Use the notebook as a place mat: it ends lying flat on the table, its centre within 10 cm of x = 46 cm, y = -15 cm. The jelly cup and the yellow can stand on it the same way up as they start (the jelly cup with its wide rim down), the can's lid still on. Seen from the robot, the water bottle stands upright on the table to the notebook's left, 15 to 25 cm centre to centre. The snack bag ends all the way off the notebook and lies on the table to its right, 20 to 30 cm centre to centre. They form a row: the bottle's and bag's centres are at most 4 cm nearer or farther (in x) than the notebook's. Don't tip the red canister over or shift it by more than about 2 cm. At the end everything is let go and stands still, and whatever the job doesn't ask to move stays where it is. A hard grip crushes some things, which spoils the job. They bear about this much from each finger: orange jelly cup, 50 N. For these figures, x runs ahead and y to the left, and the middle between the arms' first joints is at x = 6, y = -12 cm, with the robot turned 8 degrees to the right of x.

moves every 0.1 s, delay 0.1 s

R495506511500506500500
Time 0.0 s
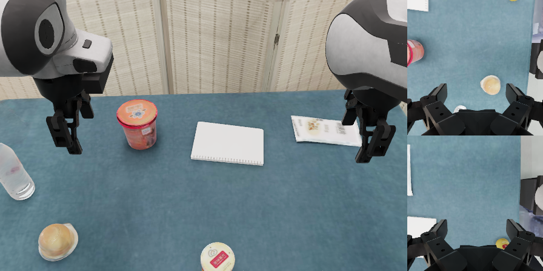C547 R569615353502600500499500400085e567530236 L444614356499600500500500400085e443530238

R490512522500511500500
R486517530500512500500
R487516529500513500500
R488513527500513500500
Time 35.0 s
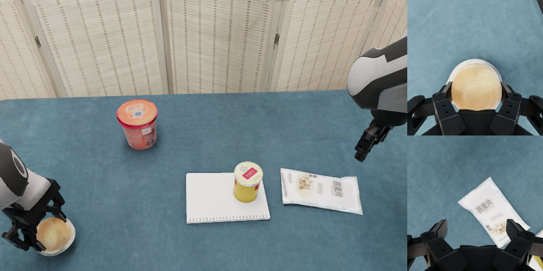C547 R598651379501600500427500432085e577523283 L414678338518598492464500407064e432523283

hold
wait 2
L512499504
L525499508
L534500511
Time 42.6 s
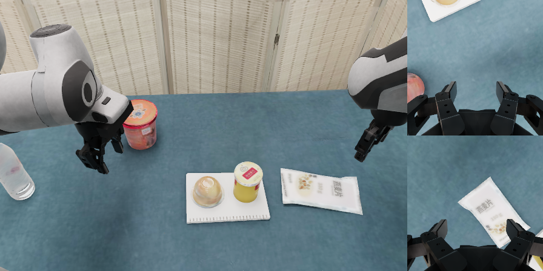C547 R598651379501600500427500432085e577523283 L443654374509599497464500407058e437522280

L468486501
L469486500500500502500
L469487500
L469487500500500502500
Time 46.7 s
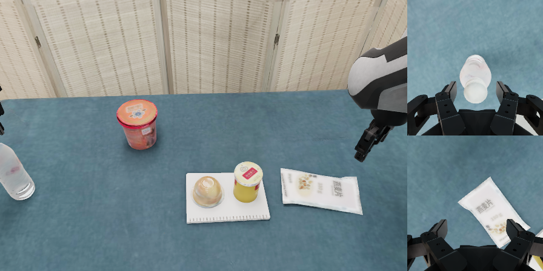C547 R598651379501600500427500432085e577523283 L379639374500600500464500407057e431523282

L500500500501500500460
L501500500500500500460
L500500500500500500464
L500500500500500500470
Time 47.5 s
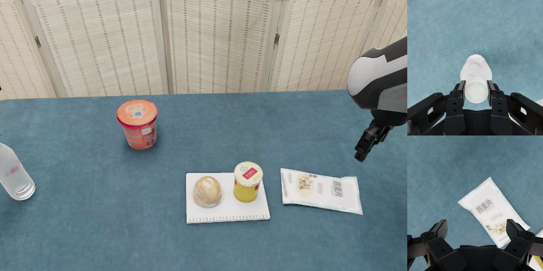C547 R598651379501600500427500432085e577523283 L379638374500600500464500407030e431523281

L500484500
L499494500
hold
hold
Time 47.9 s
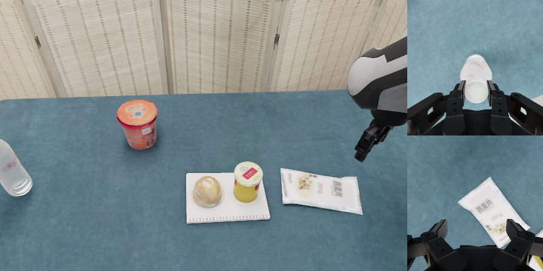C547 R598651379501600500427500432085e577523283 L379634374500600500464500407030e431523278

L500497502
L500497501
L500498500
hold
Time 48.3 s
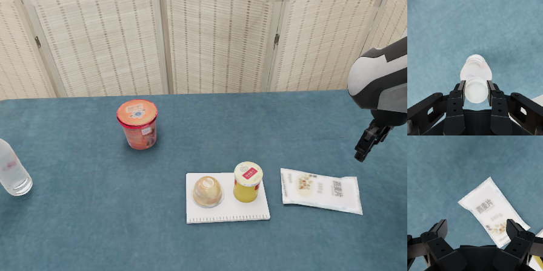C547 R598651379501600500427500432085e577523283 L379634374500600500464500407030e431523278

hold
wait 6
L513500499
L527500497
L536500496
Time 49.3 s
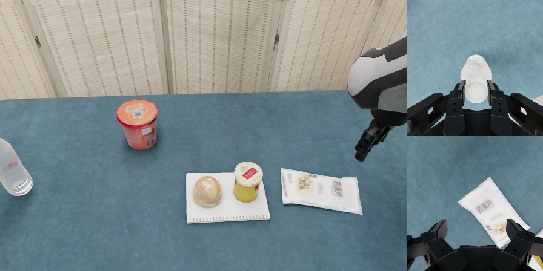C547 R598651379501600500427500432085e577523283 L384634374500600500464500407030e431523276

L534500495
L531500495
L533500496
L534500496
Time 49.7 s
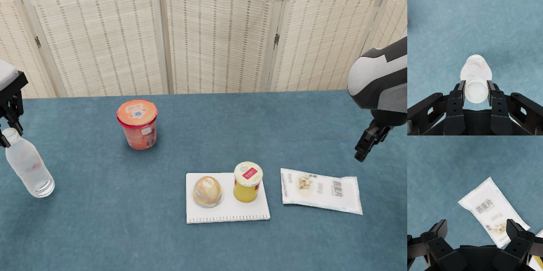C547 R598651379501600500427500432085e577523283 L399633373500600500464500407030e432522269

L533500496
L532500495
L533500496
L533500496
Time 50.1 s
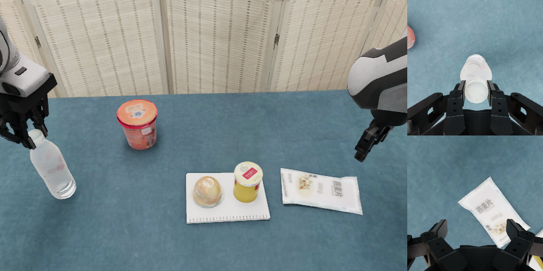C547 R598651379501600500427500432085e577523283 L411633372500600500464500407030e432523264

L533500496
L534500496
L534500496
L534500496
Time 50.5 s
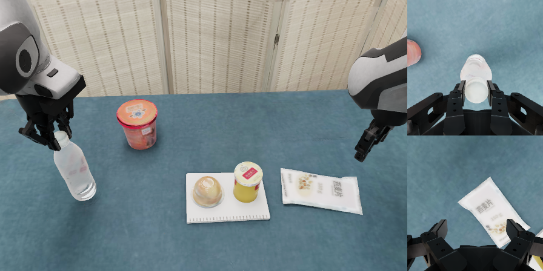C547 R598651379501600500427500432085e577523283 L427633370499600500464500407030e433523261

L534500495
L534500495
L534500496
L534500496
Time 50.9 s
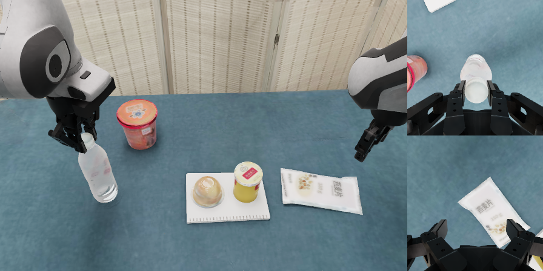C547 R598651379501600500427500432085e577523283 L441633369499600500464500407030e434523259

L534500496
L534500496
L532500496
L520500498
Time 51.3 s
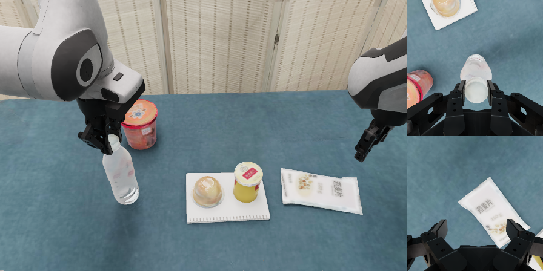C547 R598651379501600500427500432085e577523283 L455633368499600500464500407030e435523259

L516502499
L516503499
L521503499
L517502499
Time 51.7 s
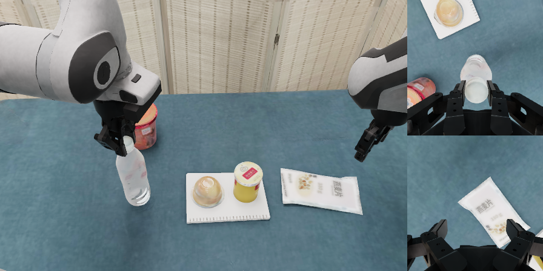C547 R598651379501600500427500432085e577523283 L462634367499600500464500407030e436523260

L507505501
L502508501
L503510501
L503509501
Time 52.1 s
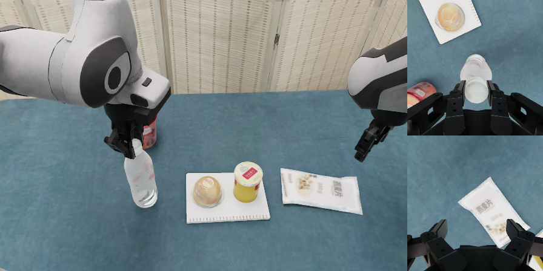C547 R598651379501600500427500432085e577523283 L463636367499600500464500407030e436523262

L504507501
L504507501
L503506500
L502504501
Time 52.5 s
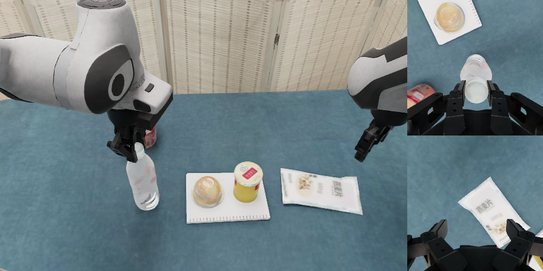C547 R598651379501600500427500432085e577523283 L464639367499600500464500407030e437522264

L501502501500499500528
L501501501500499500528
L501501501500500500528
L500502500500500500520
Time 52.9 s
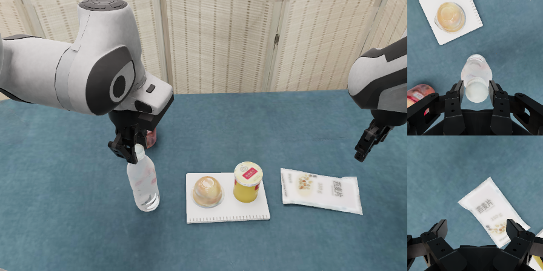C547 R598651379501600500427500432085e577523283 L464639367499600501464500407042e437522264

L500503499499500500511
L500503499
L500503499
L500503499
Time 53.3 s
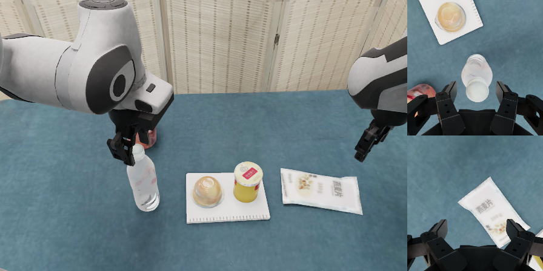C547 R598651379501600500427500432085e577523283 L464639367499600500464500407058e437522264

L500503499
L500503499
L500503500
hold
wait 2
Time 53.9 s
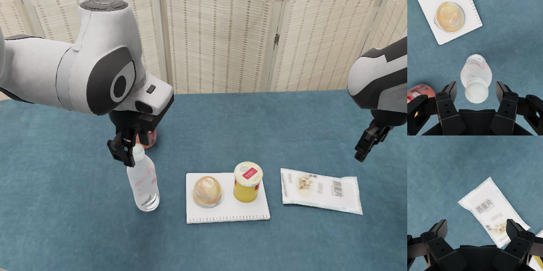C547 R598651379501600500427500432085e577523283 L464639367499600500464500407058e437522263

hold
L501485500
L501469500
L492453498500500500527
L483451497500500500527
L469457496500500500524
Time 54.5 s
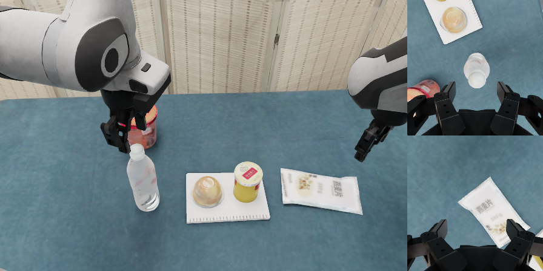C547 R598651379501600500427500432085e577523283 L461623367500600501465501407070e435524256

L462460496499501500515
L476478497499501501506
L494494499
L505505500
